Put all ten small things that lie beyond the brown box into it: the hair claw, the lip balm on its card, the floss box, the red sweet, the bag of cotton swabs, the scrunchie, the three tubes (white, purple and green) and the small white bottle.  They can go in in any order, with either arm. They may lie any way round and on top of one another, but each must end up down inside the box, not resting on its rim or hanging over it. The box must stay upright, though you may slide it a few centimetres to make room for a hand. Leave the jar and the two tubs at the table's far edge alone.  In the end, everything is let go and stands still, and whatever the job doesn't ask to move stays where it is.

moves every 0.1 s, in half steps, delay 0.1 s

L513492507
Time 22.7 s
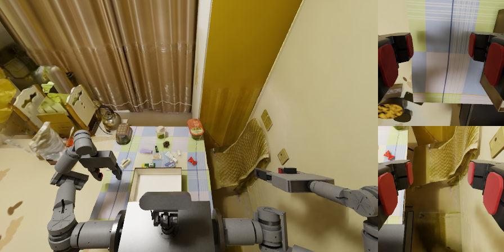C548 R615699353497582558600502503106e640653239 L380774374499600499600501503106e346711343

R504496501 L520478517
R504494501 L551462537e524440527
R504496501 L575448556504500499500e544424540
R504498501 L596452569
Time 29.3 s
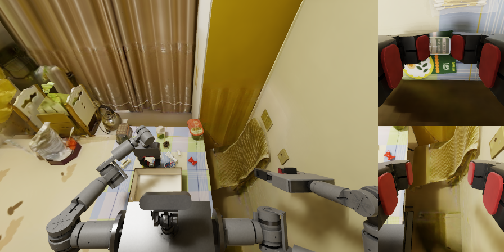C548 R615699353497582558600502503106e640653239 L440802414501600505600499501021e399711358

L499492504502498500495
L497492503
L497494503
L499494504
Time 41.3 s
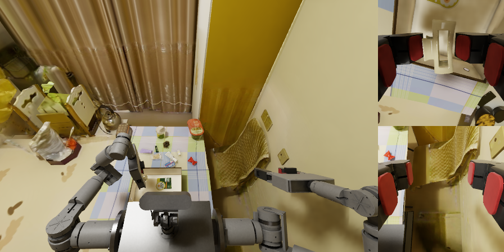C548 R615699353497582558600502503106e640653239 L437773366499600500525500403032e390712358

L504618491
L498598500e463552483
L498580500e466538486
L498550500
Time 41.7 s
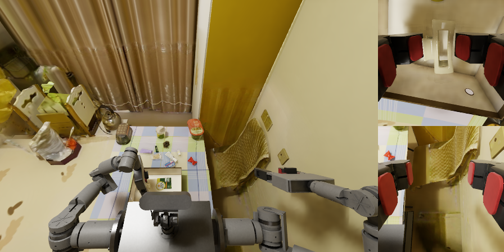C548 R615699353497582558600502503106e640653239 L438793365499600499524499403032e386723355

L500528502
L500514500
L500504500
hold
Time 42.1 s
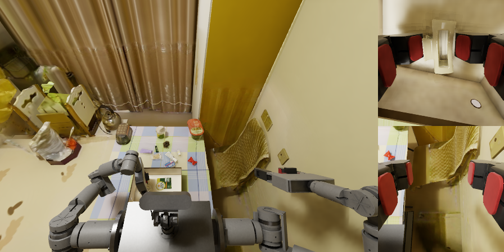C548 R615699353497582558600502503106e640653239 L438798365500600499524499403032e384727354

hold
L500500500500500500540
L500498500500500500540
L500496500500500500540
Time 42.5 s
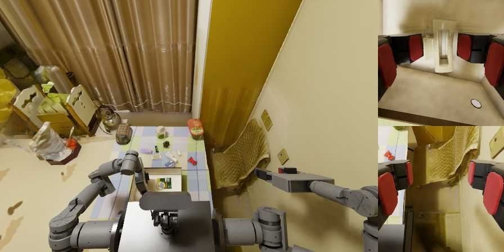C548 R615699353497582558600502503106e640653239 L438798365500600499524499403054e384726354

L500494500500498500540
L500480500500498500528
L500466500500500500506
L500428502
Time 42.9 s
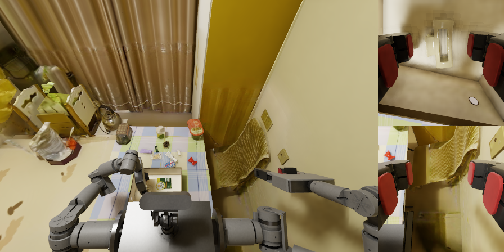C548 R615699353497582558600502503106e640653239 L438795365500600499524499403106e385723355

L500396502500498500500
L494382525503496495500
L490378551504496491500
L480408590508496483500e441426504
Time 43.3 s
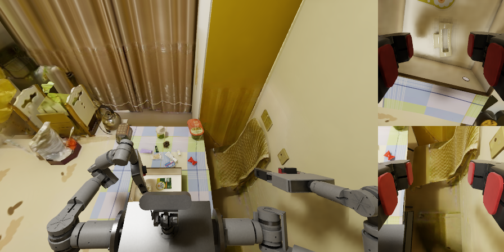C548 R615699353497582558600502503106e640653239 L437774368502600500526499404106e385712358

L473444619510496476500e419460493
L471474635511496472500
L468494638513496474500
L470504639511496472500
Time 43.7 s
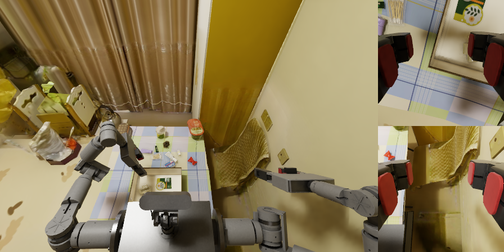C548 R615699353497582558600502503106e640653239 L431763397522597509529502404106e371705356

L470510637512498470500
L470532631511496472500e473534483
L471552627511496474500e487536486
L474570607508496475500
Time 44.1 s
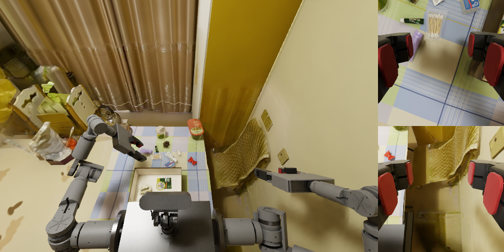C548 R615699353497582558600502503106e640653239 L424770426541589517531504405106e363710353

L480580590505496479500
L486572565504496484500
L489562547503496488500
L495542530502498492500
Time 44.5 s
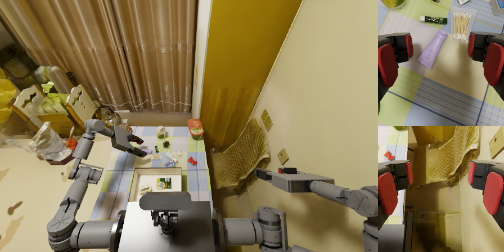C548 R615699353497582558600502503106e640653239 L420785441552583521534503406106e363714351

L498522518
L500510508
hold
hold
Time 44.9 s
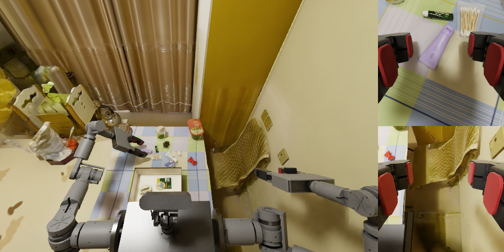C548 R615699353497582558600502503106e640653239 L419790442553582521534502406106e364715352

hold
hold
L506512501500502498500
L511524505
L515534506502502499500
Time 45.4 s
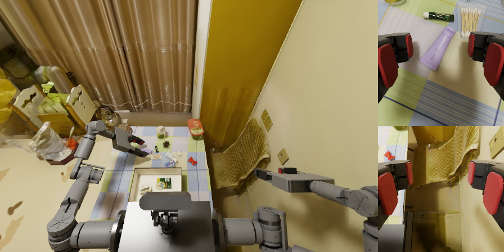C548 R615699353497582558600502503106e640653239 L420791443553582521534503406106e364715352

L517540506
L514536503
L509528504
L506518501e509498504
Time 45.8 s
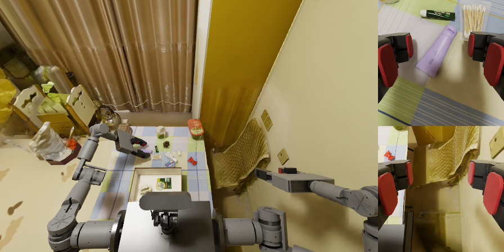C548 R615699353497582558600502503106e640653239 L424797444554581522533503406106e366718352

L504510501
L502506500e505494503
hold
Le505492503
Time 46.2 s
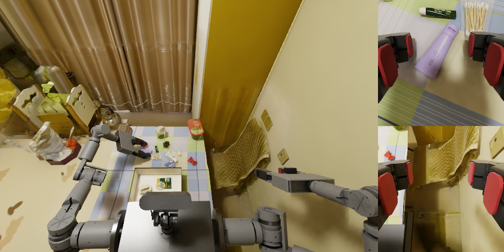C548 R615699353497582558600502503106e640653239 L424800445554581522533503406106e367718352

Le505492503
Le503492503
L498500500500500500495e503492503
L498500500498500500495e503492503
L500500500500500500491e503494503
L500500500500500500491
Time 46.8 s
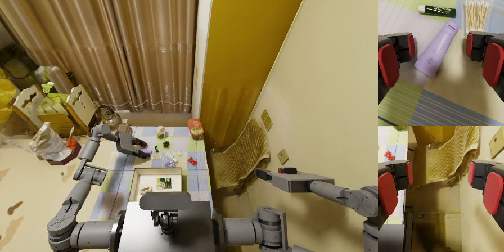C548 R615699353497582558600502503106e640653239 L424800445554581522533504406089e367718352

L500502498500500500491
L500500500500500500491
L498502500500500500491
L500500498500500500491
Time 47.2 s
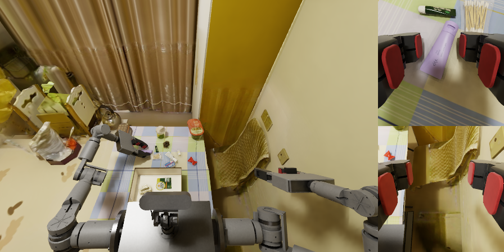C548 R615699353497582558600502503106e640653239 L424800444554581521533503406064e367718352

L500502498500500500491
L500504500500500500491
L502504500500500500491
L502502500500500500491
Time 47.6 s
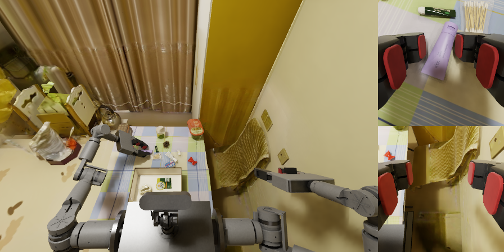C548 R615699353497582558600502503106e640653239 L425800444555581522533503406038e367719352

L500502500500500500491
L502502500500500500491
L500502500500500500491
L498502500500500500491
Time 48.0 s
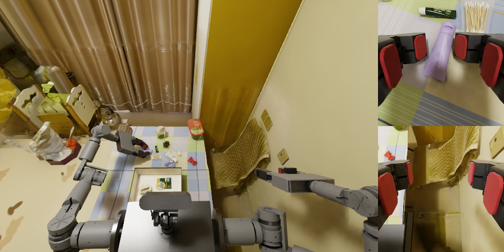C548 R615699353497582558600502503106e640653239 L425800445555581522533504406031e367718352

L500500500500500500491
L500500500498500500492
L500502500498500500494
L500500500500500500495
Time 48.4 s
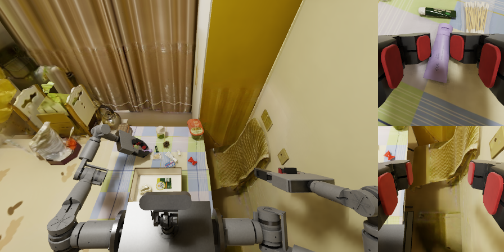C548 R615699353497582558600502503106e640653239 L425800445555581521533503406018e367718352

L500500500500500500495
hold
hold
hold
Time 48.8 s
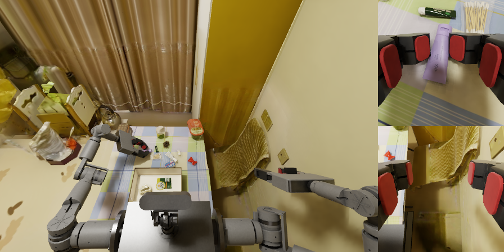C548 R615699353497582558600502503106e640653239 L425800445555581521532503405014e367718352

L498500500500500500505
L501484494500498502500
L503470488498496501500
L506436475493490504500
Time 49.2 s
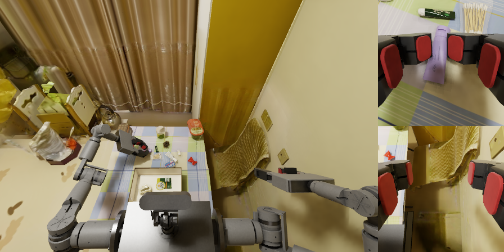C548 R615699353497582558600502503106e640653239 L425798444554581522533503406005e367718352

L511404464490484508500
L513386454488482507505
L517370457490482508500
L500500500500500500500
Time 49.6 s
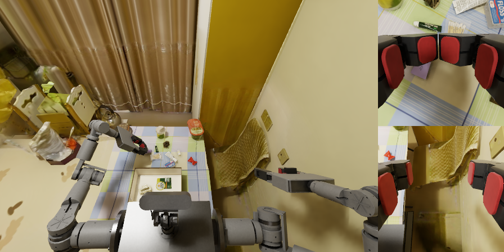C548 R615699353497582558600502503106e640653239 L428775434546586520546496411002e365716352

L500500500500500500500
L498476483495494503500
L506474499
hold
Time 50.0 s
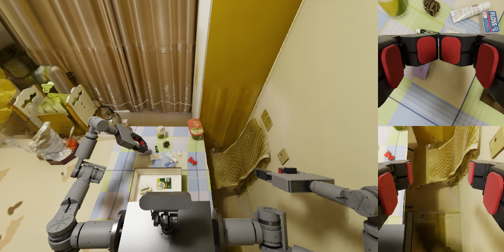C548 R615699353497582558600502503106e640653239 L429773435547585522545497411002e366713353

hold
hold
hold
L495510505502502500540
L489520510502506499540
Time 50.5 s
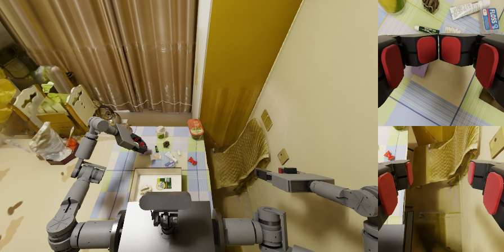C548 R615699353497582558600502503106e640653239 L428773435547586521545497411015e366713353

L481540518505512497540
L472552528508514494540
L473550526508514494540
L476544521507512496524
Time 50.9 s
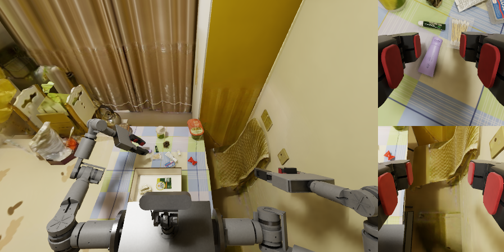C548 R615699353497582558600502503106e640653239 L423783439551584520537500407090e364714352

L487526518505508497509
L491516510
L497506503
hold
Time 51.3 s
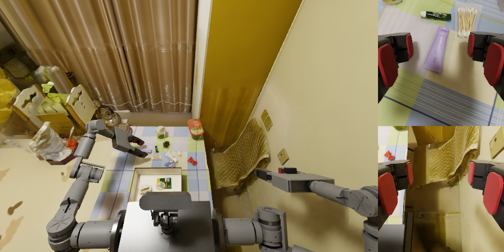C548 R615699353497582558600502503106e640653239 L420789442553583519533501406106e364713352

hold
hold
L510512502502502499500
L517526504
L519536505
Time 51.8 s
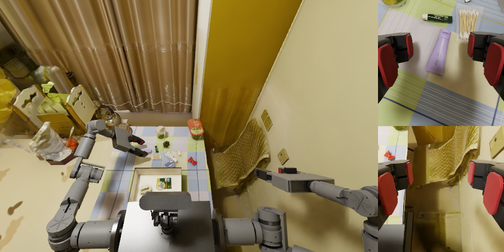C548 R615699353497582558600502503106e640653239 L422790443554582521532503405106e365714352

L519540505502500499500
L515536506
L509532504
L505518503
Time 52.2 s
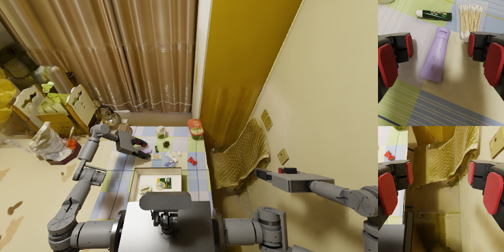C548 R615699353497582558600502503106e640653239 L425798443555581521532502405106e366719352

L502510500
L502506500
hold
hold
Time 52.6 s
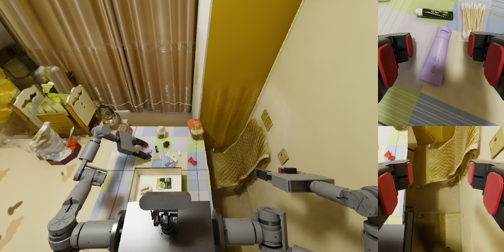C548 R615699353497582558600502503106e640653239 L426800444555581521532503405106e367719352

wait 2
L498500500500500500495
L498500500500500500495
L500500500500500500491
L500502500500500500491
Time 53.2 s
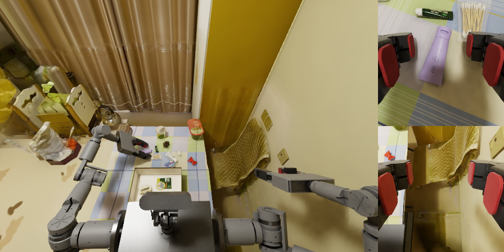C548 R615699353497582558600502503106e640653239 L426800444555581521532503405097e367719352

L500502500500500500491
L500502500500500500491
L500502500500500500491
L498502500500500500491
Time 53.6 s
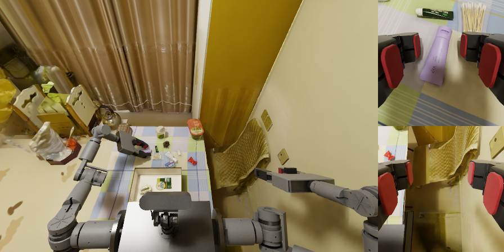C548 R615699353497582558600502503106e640653239 L426800444555581521532503405055e367719352

L500502500500500500491
L502502500500500500491
L502502500500500500491
L500502500500500500491
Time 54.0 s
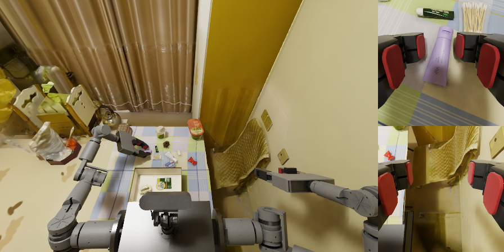C548 R615699353497582558600502503106e640653239 L426800444555581521532503405050e367719352

L502502500500500500491
L502502500500500500491
L500500500500500500491
L499502498500500500495
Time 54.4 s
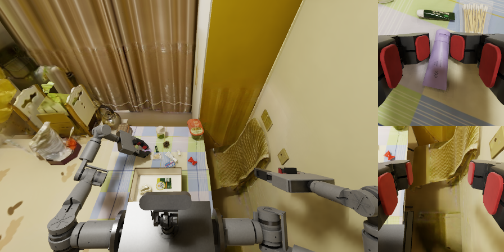C548 R615699353497582558600502503106e640653239 L426800444555581522532503405026e367719352

L500500500500500500493
L500500500500500500495e505494503
hold
hold
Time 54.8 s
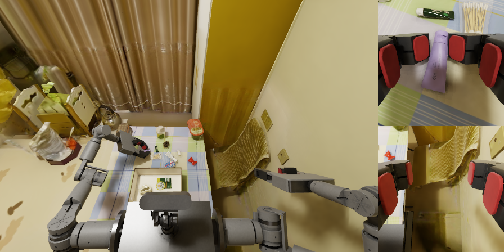C548 R615699353497582558600502503106e640653239 L426801444555581522532504405011e367719352

hold
L500502500498500500505
L501488494498502500500
L502472490
L504444476500504502500
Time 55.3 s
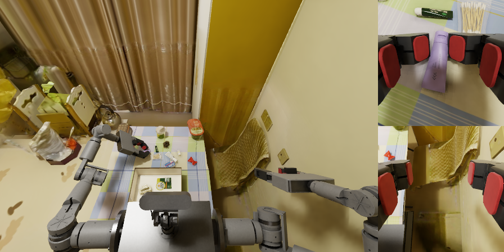C548 R615699353497582558600502503106e640653239 L426800443555581520532502405011e367718352

L507418465499506504500
L511396455499508504500
L510384451499510504500
L512386441497510503500
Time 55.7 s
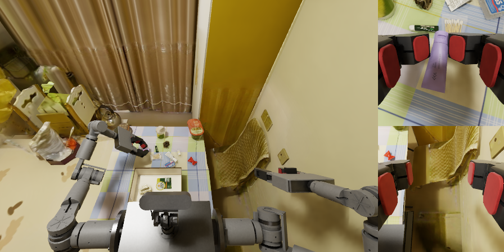C548 R615699353497582558600502503106e640653239 L428782435554582517527502404011e365715352

L515390432495510503500
L521424406493512504500
L526456387490510506500
L529482375488510505500
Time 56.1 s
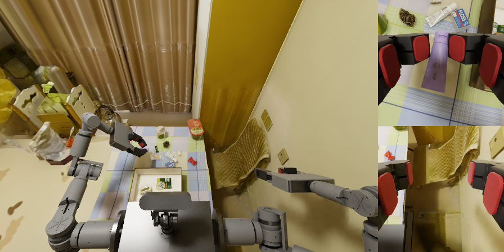C548 R615699353497582558600502503106e640653239 L433760416552585509519498402011e364709353

L526500370486510505500
L528500371487512503500
L528500371487512503500
L528500371489510503500e510532494
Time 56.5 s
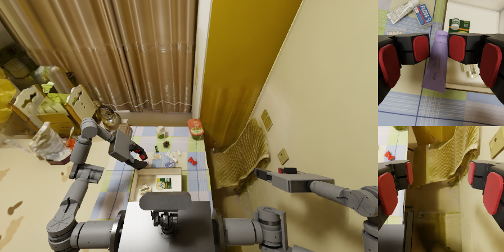C548 R615699353497582558600502503106e640653239 L439759388550587496511489401011e364716351

L528502369487510503500
L523536388491512502500
L519570406494514501500
L511592447496510499500e477570461
